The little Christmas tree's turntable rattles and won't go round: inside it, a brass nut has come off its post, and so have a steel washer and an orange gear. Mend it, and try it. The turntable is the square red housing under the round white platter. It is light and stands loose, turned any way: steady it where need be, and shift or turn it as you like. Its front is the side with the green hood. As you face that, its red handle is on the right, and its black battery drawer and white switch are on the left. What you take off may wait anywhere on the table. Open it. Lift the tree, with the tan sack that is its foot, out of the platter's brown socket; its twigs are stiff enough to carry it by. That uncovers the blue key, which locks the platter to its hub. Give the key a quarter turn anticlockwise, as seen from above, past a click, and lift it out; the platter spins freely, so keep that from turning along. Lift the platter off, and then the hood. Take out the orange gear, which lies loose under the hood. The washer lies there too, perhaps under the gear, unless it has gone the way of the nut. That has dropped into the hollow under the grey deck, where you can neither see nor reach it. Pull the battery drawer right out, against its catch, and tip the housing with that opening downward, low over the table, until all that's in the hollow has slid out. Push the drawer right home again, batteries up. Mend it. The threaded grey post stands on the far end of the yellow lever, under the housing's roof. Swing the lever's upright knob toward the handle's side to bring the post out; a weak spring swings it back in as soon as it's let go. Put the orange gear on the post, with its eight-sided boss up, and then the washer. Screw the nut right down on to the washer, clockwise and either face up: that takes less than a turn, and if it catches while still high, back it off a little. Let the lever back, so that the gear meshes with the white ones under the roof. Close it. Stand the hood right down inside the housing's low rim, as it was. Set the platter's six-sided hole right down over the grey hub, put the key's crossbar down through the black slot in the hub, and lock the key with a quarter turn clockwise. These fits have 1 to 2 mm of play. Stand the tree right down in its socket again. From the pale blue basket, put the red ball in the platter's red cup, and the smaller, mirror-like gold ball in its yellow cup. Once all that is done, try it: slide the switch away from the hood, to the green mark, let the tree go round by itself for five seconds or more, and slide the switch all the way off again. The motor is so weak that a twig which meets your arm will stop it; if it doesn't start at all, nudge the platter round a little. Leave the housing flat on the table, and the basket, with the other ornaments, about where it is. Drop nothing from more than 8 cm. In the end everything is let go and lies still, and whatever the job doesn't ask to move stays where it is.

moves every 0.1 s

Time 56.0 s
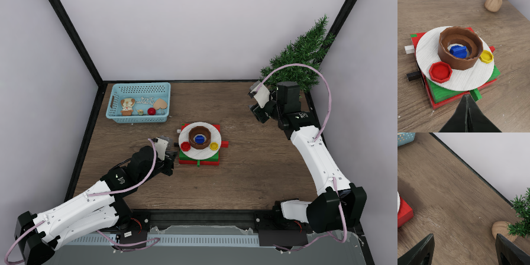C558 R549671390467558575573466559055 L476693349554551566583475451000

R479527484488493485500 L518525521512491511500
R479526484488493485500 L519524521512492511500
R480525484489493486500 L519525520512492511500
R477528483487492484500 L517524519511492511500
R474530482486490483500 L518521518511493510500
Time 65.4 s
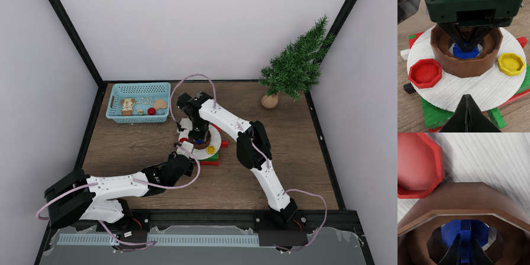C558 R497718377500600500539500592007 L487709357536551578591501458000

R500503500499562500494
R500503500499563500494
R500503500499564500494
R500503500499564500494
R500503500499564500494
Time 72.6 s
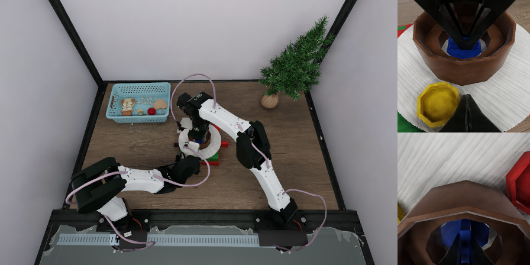C558 R497718377500600500533500594007 L491718362530550581594500465000

R500503499500468500494
R500503499500479500494
R499503499500487500494
R500503499500492500494
R500503499500494500494
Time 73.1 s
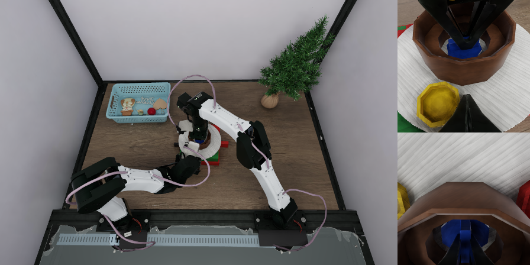C558 R497718378500600500515500599007 L491718362530550581594501465000

R500503499500495500494
R500503499500496500494
R500503499499496500494
R500503499499496500494
R500503499499496500494
R500503499500496500494
R500503499500496500494
R500503499500497500494
R500499499499497500494
R500494499499497500494
R500488499499497500494
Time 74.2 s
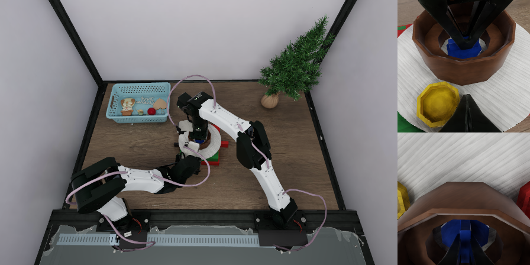C558 R497718378501600500514500599007 L491718362530550581594501465000

R500482499500497500494
R500468499500497501494
R500455498501497502494
R500443498502497508494
R500436498504497514494
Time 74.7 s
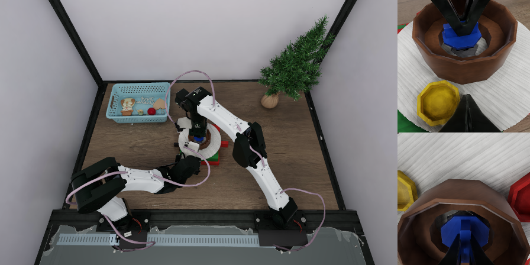C558 R496713379501600499513501599007 L491718362530550581594501465000

R502447496503497513494
R504454494502497511494
R504459494503498508494
R503465493502498507494
R503468492502498506494
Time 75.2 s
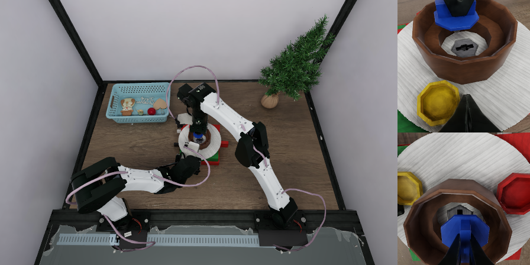C558 R495709379495600499512501599007 L491718362530550581594501465000

R503468492502498505494
R504469493502498505494
R504476495502498503494
R503485497
R501494500
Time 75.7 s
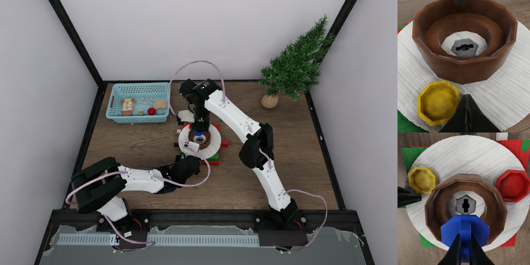C558 R496700377490599501510500600007 L491718362530550581594501465000

hold
R499502502
R499504502
R499506502
R499506502
R499505502
R500506501
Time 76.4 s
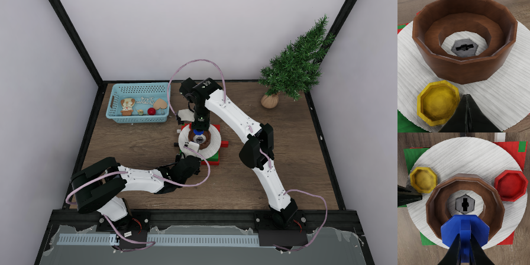C558 R496699377489599502510499600007 L491718362530550581594501465000

R500506501
R500505500
R501505500
R501504499
hold
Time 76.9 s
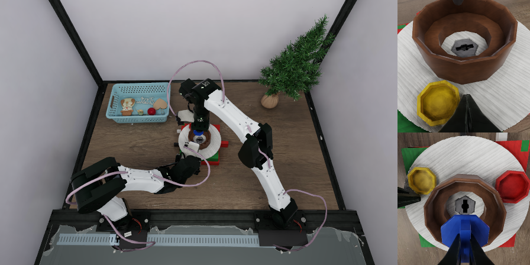C558 R496701377490600501510500600007 L491718362530550581594501465000

hold
hold
R515499497502505504494
R529499494504510508494
R540493493507514513494 L501496500
R535475502514517521494 L500492500
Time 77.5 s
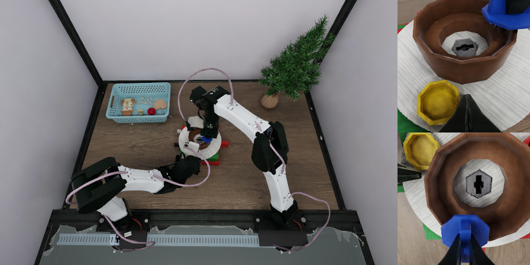C558 R507706372489599499518503598007 L491718362530550581594501465000

R526472506515515520494 L500490500
R527484504513514518494 L500479500
R524492505512514518494 L500469500
R522496503510512517494 L501463500
R523496504511512517494 L504453503503499496500
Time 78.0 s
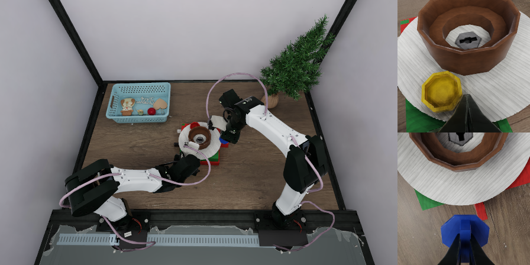C558 R524704369476596511536498593007 L489717360527556578593506464000

R521498506512511518494 L507444505504499493500
R525505503512512517494 L509438507506498491500
R515501506510508514494 L509444507506498490500
R514501508511508514494 L508451508506498491500
R514503509512507515494 L506457508505498492500
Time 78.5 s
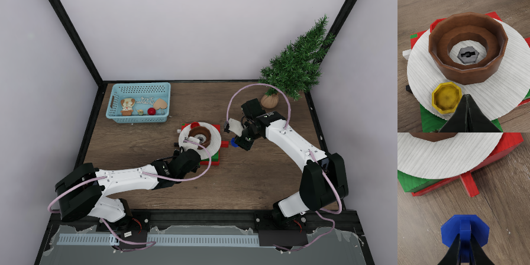C558 R536709367467592522550497587007 L489709359526558577593507463000

R523511504511509515494 L507457509505499492500
R519506504510507513494 L509455509506499490500
R516503507512506513494 L508454513505500490500
R517504508513505513494 L507456516503500492500
R525510505512506513494 L507455518501501493500
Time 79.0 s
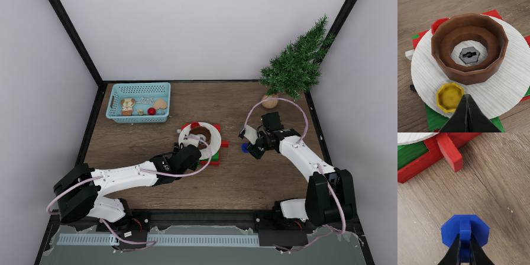C558 R548717364461587531563500578007 L489706360525563574592507462000

R519505506511504511494 L508457516502501493500
R518504507513503511494 L508463517498503495500
R518505507514503512494 L506469520494505499500
R516504506513502510494 L506471520495504499500
R512503507512501508494 L507475522493506501500
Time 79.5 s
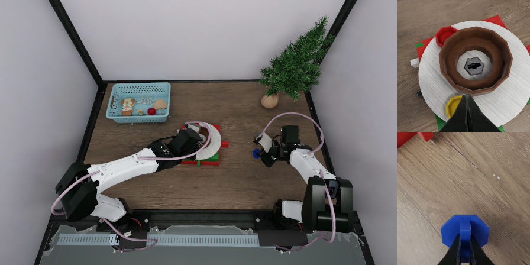C558 R560725361458581540573504569007 L489701366525571565591506459000

R505500510512498507494 L506480521489508503500
R501505509511498506494 L505480525486509505500
R501511508509498505494 L504478529485509506500
R497515509508497503494 L504480525484511507500
R496515510508497503494 L503483522483512508500
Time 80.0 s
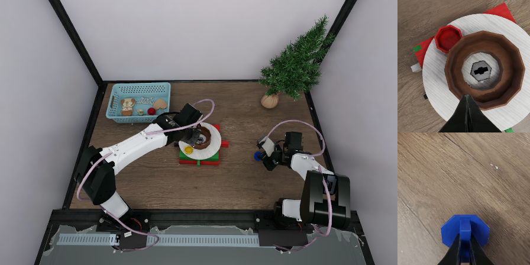C558 R562732361455578543573504568007 L489700375520588544587505451000

R496510511508497502494 L501485521482512508500
R497505512508497502494 L499485520482512509500
R498501509507497501494 L498486518484511508500
R498501505505498501494 L496486515485511508500
R499501502503499500494 L495489510488509506500
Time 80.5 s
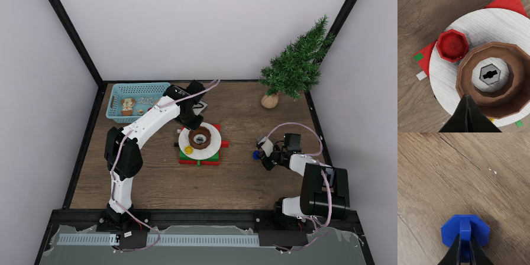C558 R561733363453575547572502569007 L489700383511598518581502441000

R498501501 L495490508491508505500
R499501501 L496493505495506503500
L498494505498505501500
L500495506502503499500
L501494509505502497500
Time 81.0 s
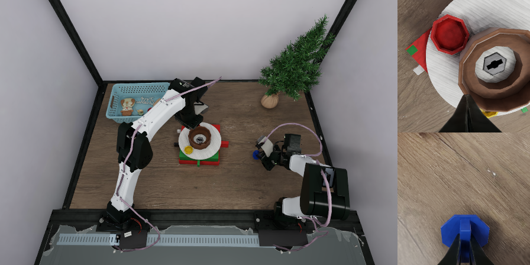C558 R561733364453574548572501569007 L487703382505600505577499436000

L503494511506501496500
L503497512507500496500
L504497513507500495500
L504497514508500495500
L505491515509500495500
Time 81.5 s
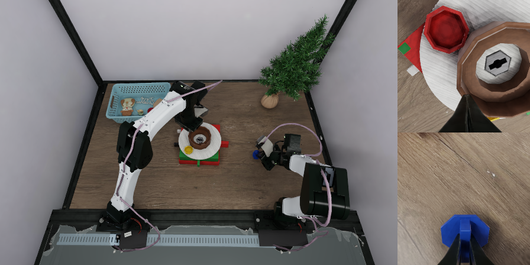C558 R561734364453574548572500570007 L487708381503600502577499436000

L505487516510500494500
L505484516510500494500
L505484515509500495500
L505483514509500495500
L504482514509500495500
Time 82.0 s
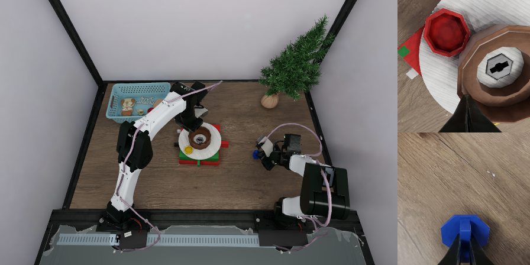C558 R561734364453574548572500570007 L487708382504600503577499436000

L504483513509500495500
L503483511508500496500
L502485507506500497500
L501490503504501498500
L501496501
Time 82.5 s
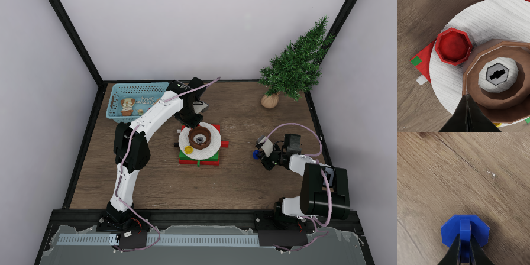C558 R561734364453574548572500570007 L488704385509599510577500436000

hold
L499503499
L499503499
L499503499
L499503499
L499503499
L499503499
L499503499
L499503499
R500501499500500500522 L499503499
R499501499500500500522 L499502499
R500501499500500500519
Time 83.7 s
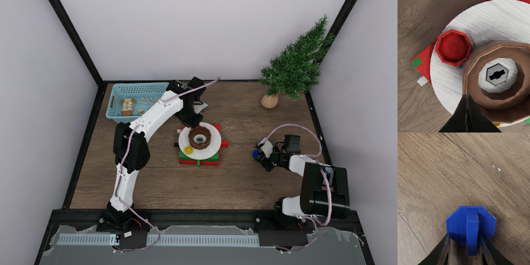C558 R561735362452575546572503570027 L488704385509599511576500436000

R500496504
R502493508504500499500
R501493508504500499500
R502493508504500499500
R502493508504500499500
R502494508504500499500
R501494507503500499500
R501495506503500500500
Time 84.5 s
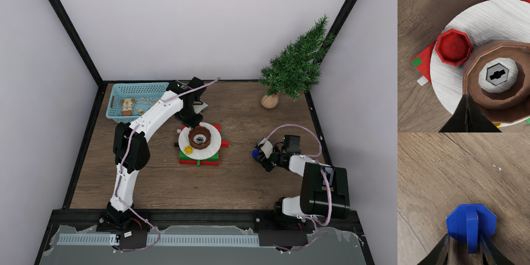C558 R561735363453575547572502570028 L488704385509599511576500436000

R501496505
R501498502
hold
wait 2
R504493495 L501509502499504501528
R507488491 L501515503499507501528
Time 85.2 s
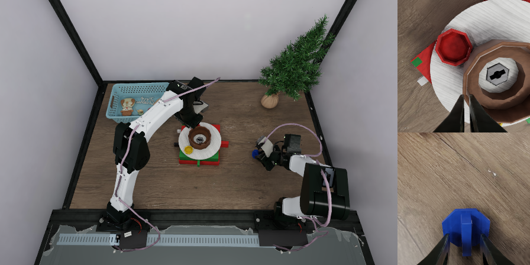C558 R562733364453574549572499570028 L488704385509599510576500435015

R508487489 L501517504500508500522
R506489486 L502520505500506500500
R503494484495498502500 L503517506500504499500
R502496483494498503500 L505513507
R501496485495498503500 L505512506
